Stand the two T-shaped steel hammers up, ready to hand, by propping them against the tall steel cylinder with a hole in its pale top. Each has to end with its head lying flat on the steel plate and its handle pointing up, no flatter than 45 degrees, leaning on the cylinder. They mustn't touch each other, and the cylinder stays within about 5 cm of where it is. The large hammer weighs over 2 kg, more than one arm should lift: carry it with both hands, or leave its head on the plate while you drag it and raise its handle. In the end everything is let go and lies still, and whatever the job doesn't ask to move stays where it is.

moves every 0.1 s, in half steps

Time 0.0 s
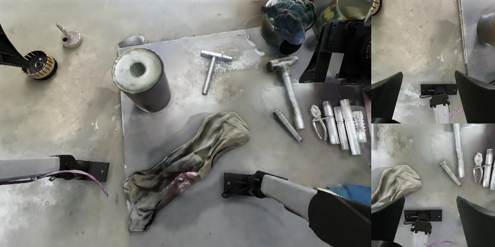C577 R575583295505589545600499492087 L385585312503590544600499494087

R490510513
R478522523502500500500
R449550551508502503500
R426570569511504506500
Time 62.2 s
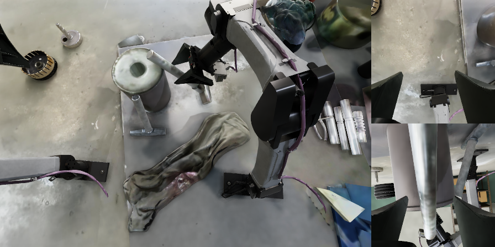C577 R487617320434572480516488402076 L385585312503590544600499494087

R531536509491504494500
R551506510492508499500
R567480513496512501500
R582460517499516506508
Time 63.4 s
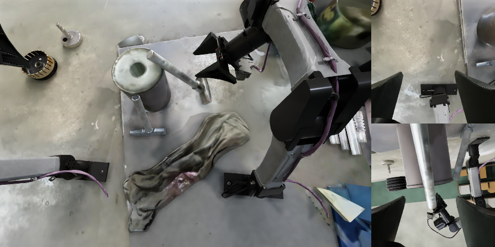C577 R505607322428567485506485401086 L385585312503590544600499494087

R519490507506504501500
R519492507506504501500
R519492507506504501500
R517494507
R517494505
R519494505
R519496505
R517496505
R519496505
R519496505
R517496505
R519496505
R519496505
R519496505
R517496505
R517496505
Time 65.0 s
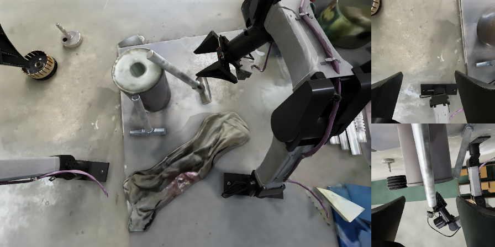C577 R505606322427567486506486401086 L385585312503590544600499494087

R516498503
R512502502
R512502502
R512504502
R512502502
R512504502
R512504502
R512504502
R512504502
R512502502
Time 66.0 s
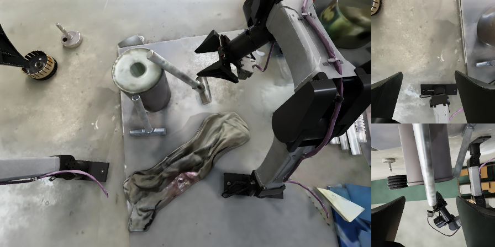C577 R506606322427567487505487401086 L385585312503590544600499494087

R510502502
R506502501
hold
hold
hold
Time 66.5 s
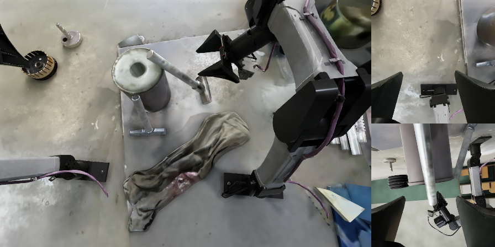C577 R507606322427567488505487401086 L385585312503590544600499494087

hold
hold
hold
hold
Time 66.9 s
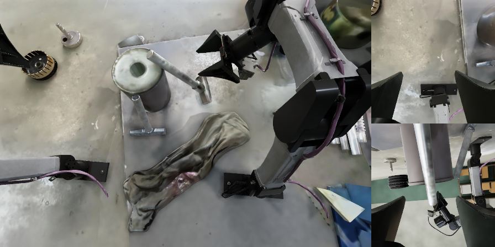C577 R507606322427567488505487401086 L385585312503590544600499494087

hold
hold
hold
hold
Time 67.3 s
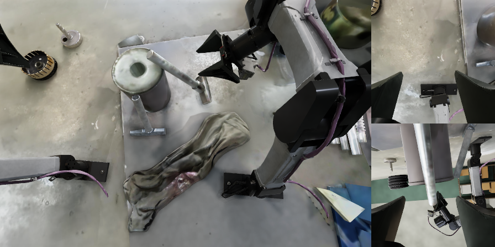C577 R507606322427567488505487401086 L385585312503590544600499494087

hold
hold
hold
hold
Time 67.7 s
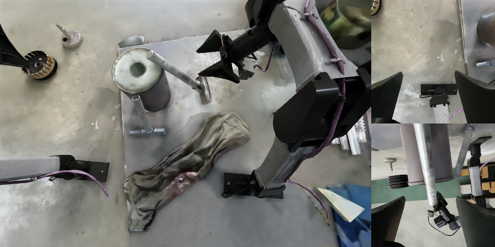C577 R507606322427567488505487401086 L385585312503590544600499494087

done
